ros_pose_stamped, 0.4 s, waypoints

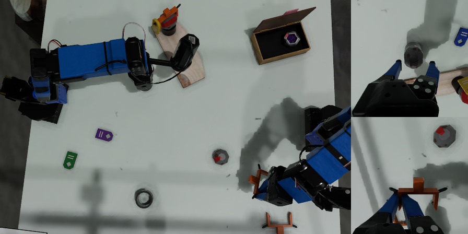R -144 -192 78, -29 24 -93, 92 -19 -34, 4. L 68 94 86, 0 0 -100, 94 34 0, 47. Camera -118 1 722, 16 2 -99, 12 -99 0
right_pose: {position: {x: -0.1436, y: -0.1919, z: 0.0776}, orientation: {x: -0.771, y: -0.608, z: 0.042, w: 0.186}}
right_gripper: {position: 0.0044}
left_pose: {position: {x: 0.0681, y: 0.0944, z: 0.0862}, orientation: {x: -0.575, y: -0.818, z: 0.001, w: 0.000}}
left_gripper: {position: 0.0473}

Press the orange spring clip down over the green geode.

right_pose: {position: {x: -0.1434, y: -0.1923, z: 0.0774}, orientation: {x: -0.771, y: -0.609, z: 0.042, w: 0.183}}
right_gripper: {position: 0.0000}
left_pose: {position: {x: 0.0648, y: 0.0894, z: 0.0889}, orientation: {x: -0.750, y: -0.661, z: 0.011, w: -0.019}}
left_gripper: {position: 0.0492}
